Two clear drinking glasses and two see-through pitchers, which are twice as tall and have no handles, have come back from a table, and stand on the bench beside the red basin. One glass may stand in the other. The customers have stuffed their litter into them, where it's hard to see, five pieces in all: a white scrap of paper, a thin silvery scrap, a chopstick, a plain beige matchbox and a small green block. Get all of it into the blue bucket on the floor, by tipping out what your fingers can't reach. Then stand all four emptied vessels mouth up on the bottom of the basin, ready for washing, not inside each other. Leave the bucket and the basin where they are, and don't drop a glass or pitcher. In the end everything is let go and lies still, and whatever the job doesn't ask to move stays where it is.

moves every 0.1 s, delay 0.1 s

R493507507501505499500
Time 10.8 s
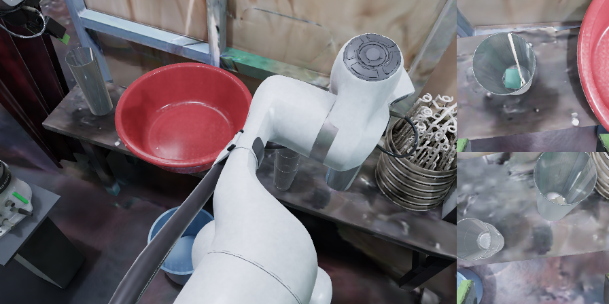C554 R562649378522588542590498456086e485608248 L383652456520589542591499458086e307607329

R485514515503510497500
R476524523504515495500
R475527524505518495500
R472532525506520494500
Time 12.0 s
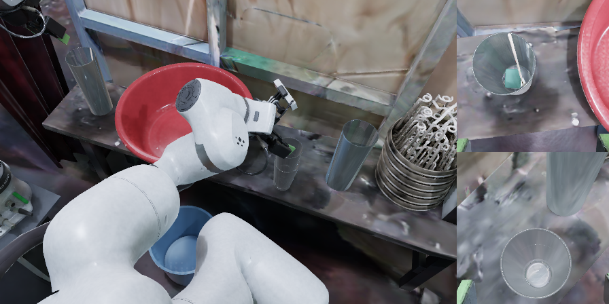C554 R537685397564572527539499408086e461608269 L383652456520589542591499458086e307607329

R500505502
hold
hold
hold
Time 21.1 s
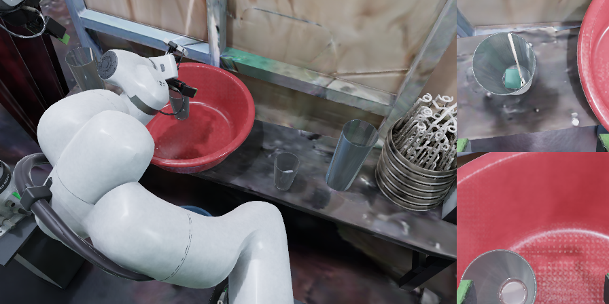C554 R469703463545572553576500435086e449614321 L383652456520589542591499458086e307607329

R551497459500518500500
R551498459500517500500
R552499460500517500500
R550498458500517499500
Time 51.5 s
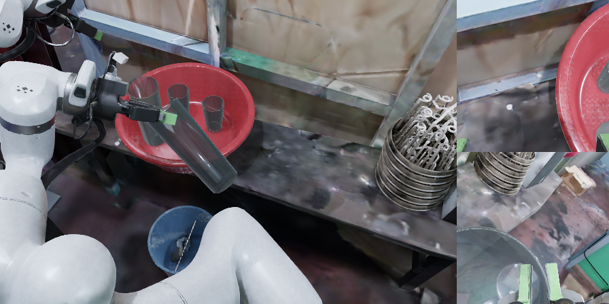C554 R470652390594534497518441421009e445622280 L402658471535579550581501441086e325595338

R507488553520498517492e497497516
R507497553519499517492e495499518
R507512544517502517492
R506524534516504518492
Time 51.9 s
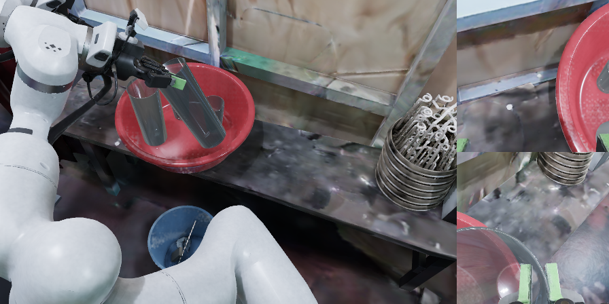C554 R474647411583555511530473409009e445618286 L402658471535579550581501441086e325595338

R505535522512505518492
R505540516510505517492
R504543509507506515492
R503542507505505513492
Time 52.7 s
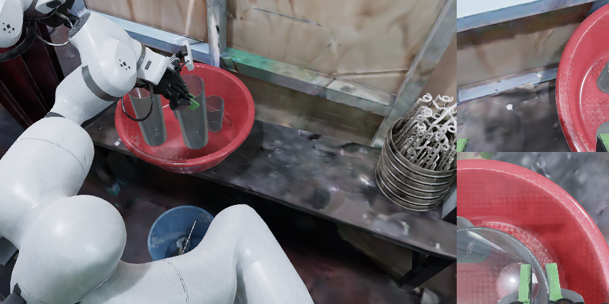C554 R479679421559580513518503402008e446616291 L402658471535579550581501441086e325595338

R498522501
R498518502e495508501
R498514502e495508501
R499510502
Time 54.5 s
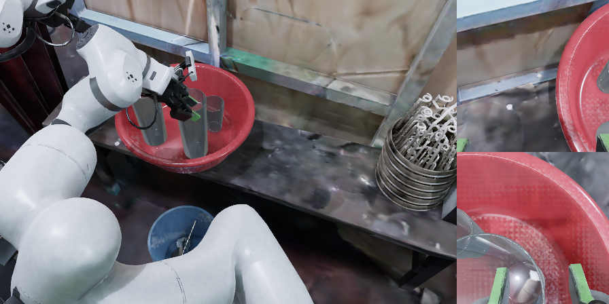C554 R478682421557581514518505402042e445618289 L402658471535579550581501441086e325595338

R499466459498500504540
R498480442498499506540
R499488433497499508540
R500486436497499508532
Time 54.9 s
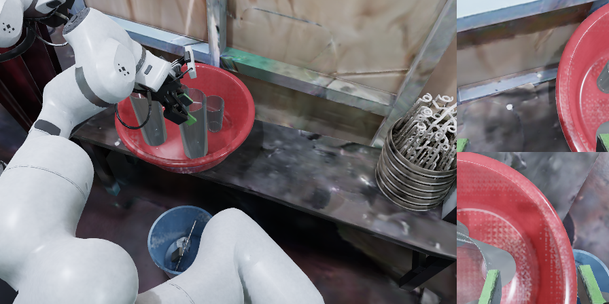C554 R477670403551585512518503402058e452614275 L402658471535579550581501441086e325595338

R501485446496500508523
R502487454496500508513
R501491464497500507500
R501493472498500505500
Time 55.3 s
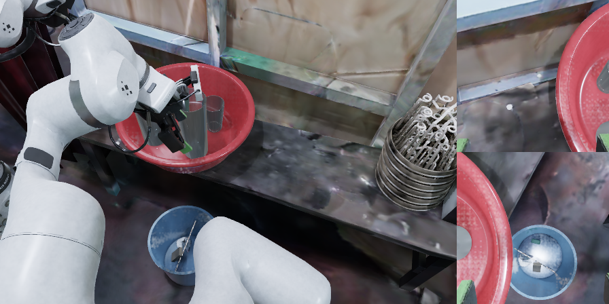C554 R477664381540591508518500402086e463616257 L402658471535579550581501441086e325595338

R501498486
R501500496
R501501502
hold
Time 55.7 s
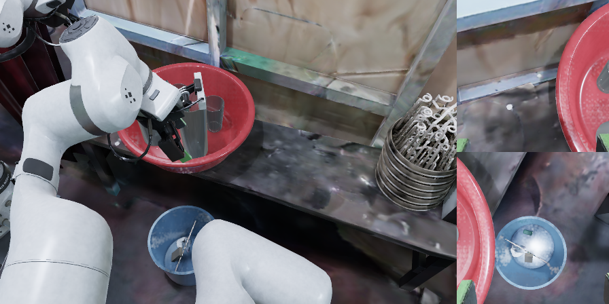C554 R477663375537592507518500402086e466618252 L402658471535579550581501441086e325595338

hold
hold
hold
hold
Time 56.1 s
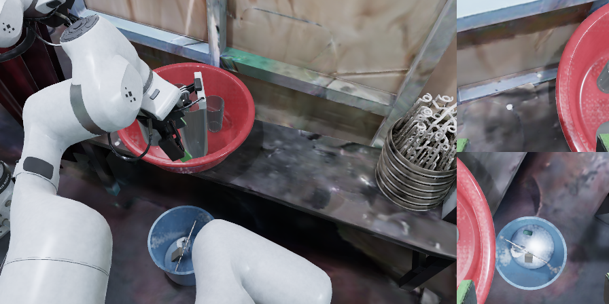C554 R477663376537592507518500402086e466618252 L402658471535579550581501441086e325595338

hold
hold
hold
hold
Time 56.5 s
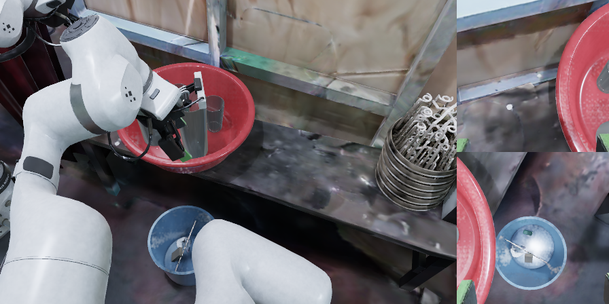C554 R477663376538592507518500402086e466618253 L402658471535579550581501441086e325595338

hold
hold
hold
hold
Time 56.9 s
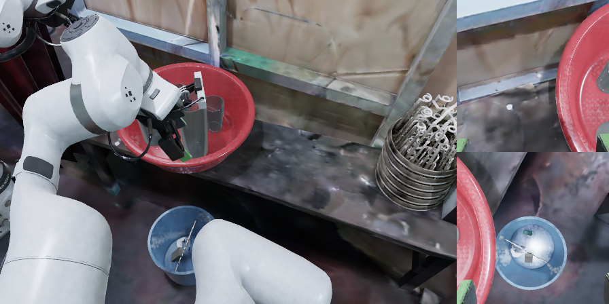C554 R477663376538592507518500402086e466617253 L402658471535579550581501441086e325595338

hold
hold
hold
hold
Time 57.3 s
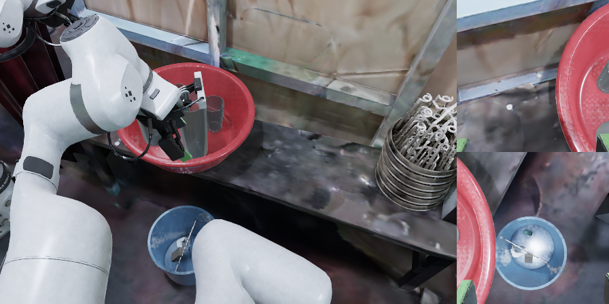C554 R477663376538592507518500402086e466617253 L402658471535579550581501441086e325595338

done
